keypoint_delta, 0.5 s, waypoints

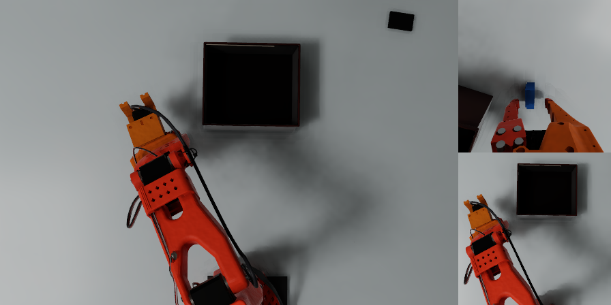R -83 583 27, -11 97 21, -91 -2 -41, 32. Camera 604, 1 100 3, 100 -1 0

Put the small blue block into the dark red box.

R505505499470499487528500514
